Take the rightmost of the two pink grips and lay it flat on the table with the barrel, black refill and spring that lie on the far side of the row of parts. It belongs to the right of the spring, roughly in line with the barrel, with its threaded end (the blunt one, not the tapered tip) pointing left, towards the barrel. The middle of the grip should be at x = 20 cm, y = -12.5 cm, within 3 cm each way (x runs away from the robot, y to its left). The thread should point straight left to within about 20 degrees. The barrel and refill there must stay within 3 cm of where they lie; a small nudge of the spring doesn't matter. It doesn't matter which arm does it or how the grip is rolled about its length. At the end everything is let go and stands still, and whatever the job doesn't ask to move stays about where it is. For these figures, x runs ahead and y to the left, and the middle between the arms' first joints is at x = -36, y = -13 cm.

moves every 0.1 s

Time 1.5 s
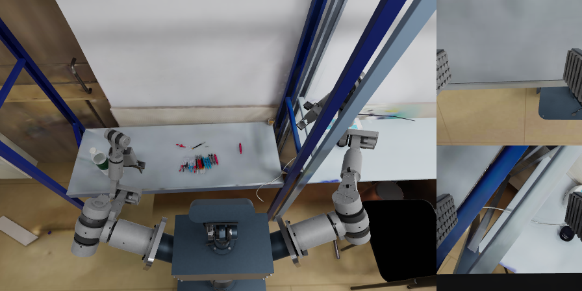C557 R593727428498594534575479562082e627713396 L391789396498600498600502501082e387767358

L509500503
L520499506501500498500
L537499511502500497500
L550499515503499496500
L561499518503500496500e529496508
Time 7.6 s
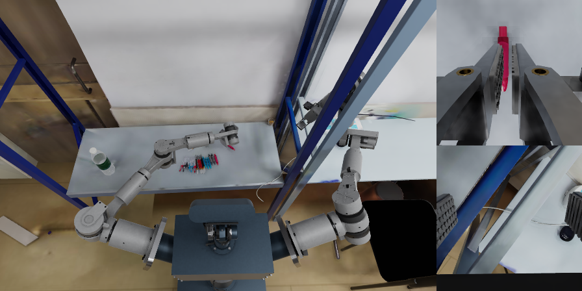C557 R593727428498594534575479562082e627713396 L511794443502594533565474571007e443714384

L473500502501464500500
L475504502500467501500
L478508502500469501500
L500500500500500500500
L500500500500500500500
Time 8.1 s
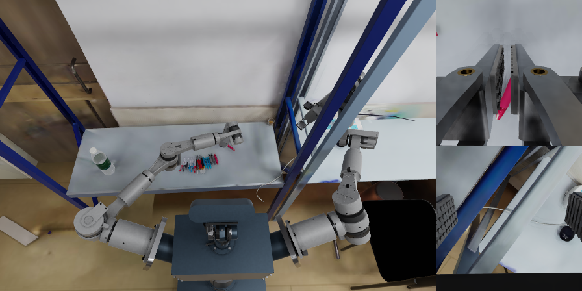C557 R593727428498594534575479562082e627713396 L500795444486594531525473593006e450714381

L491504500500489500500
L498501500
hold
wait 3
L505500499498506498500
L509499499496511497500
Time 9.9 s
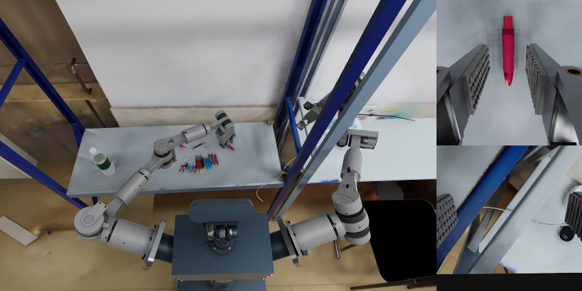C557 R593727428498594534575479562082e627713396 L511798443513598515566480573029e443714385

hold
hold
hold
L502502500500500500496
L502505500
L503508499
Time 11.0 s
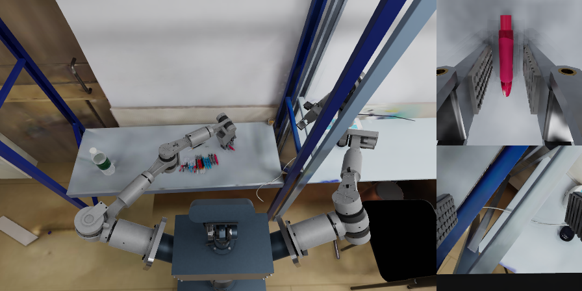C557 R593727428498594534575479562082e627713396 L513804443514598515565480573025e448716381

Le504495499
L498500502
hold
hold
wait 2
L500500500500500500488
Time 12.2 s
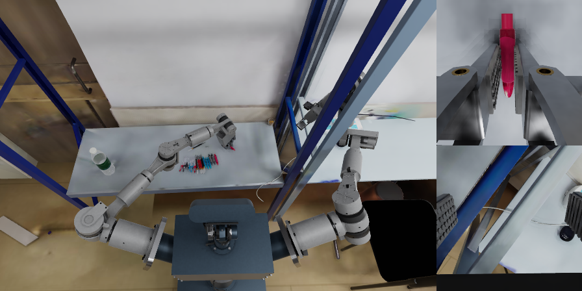C557 R593727428498594534575479562082e627713396 L513803443514598515566480573010e447715382

L497485502500497501500
L494482502499494501500
L490485502499488500500
L486489502499482500500
L482493503498479501500
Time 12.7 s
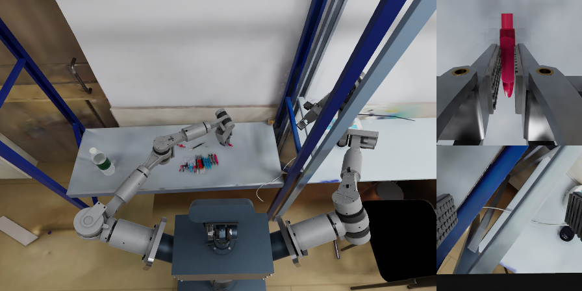C557 R593727428498594534575479562082e627713396 L507796444509598515547482587010e443710386

L480497503498477501500
L481503502498477501500
L481507502498478501500
L483511502499480501500e498501501
L485514501499483501500e500502499
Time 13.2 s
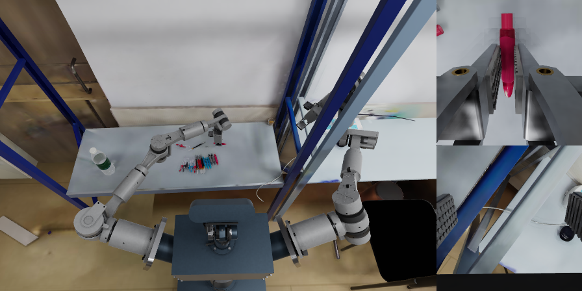C557 R593727428498594534575479562082e627713396 L497799444501599514507486599010e440710387

L489513502499489501500
L494512501499494500500
L498509500
L500506499
L500503499
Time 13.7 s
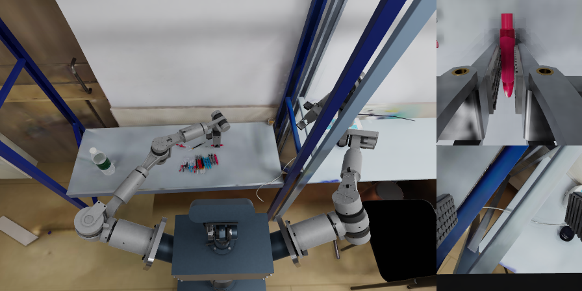C557 R593727428498594534575479562082e627713396 L495803444500599513498487599010e441712386

hold
hold
hold
L500500500500500500516
L500499500500500500516
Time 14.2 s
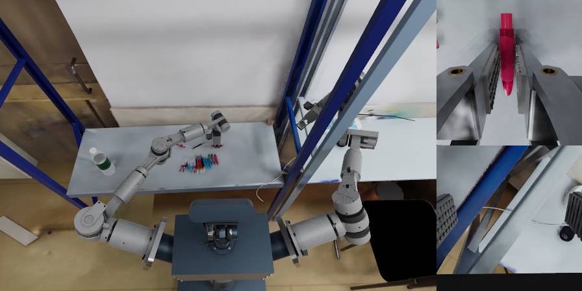C557 R593727428498594534575479562082e627713396 L495804444500599513498487599017e440712386

L500497500500500500512
L500495500
L500487499500500500517
L500479498500500500517
L500472497500500500527
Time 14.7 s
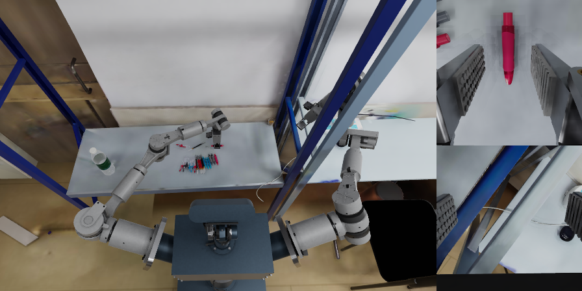C557 R593727428498594534575479562082e627713396 L495797443499599513498487599040e438709388

L500467496500500500518
L501470497501500500511
L501476498
L500484499
L500491500
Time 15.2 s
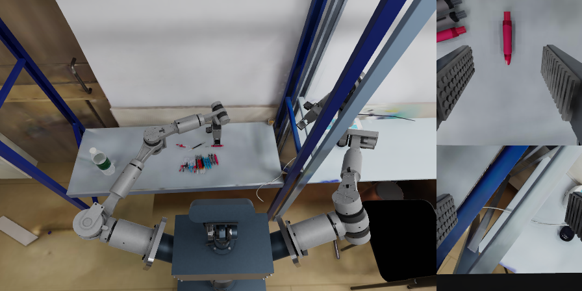C557 R593727428498594534575479562082e627713396 L495785442499599514498486599054e435701390

L500496500
hold
hold
hold
hold
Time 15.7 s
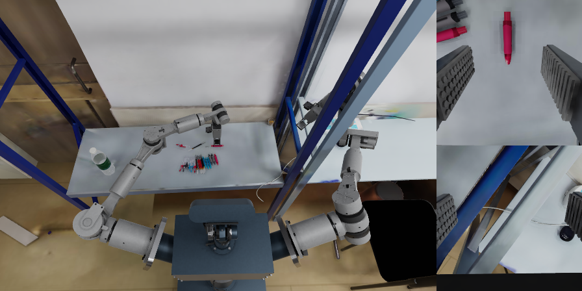C557 R593727428498594534575479562082e627713396 L495784442499599514498486599054e435701390

hold
hold
hold
hold
hold
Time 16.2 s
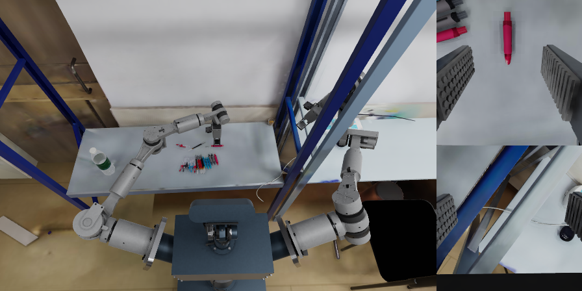C557 R593727428498594534575479562082e627713396 L495784442499599514498486599054e435701390

hold
hold
hold
hold
hold
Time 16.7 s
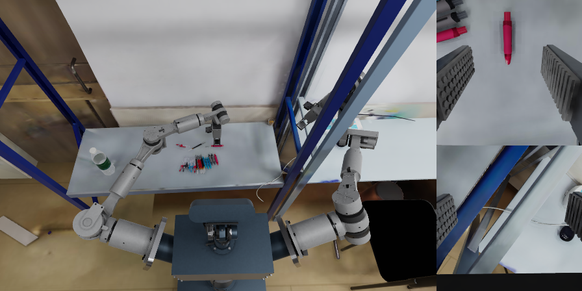C557 R593727428498594534575479562082e627713396 L495784442499599514498486599054e435701390

done
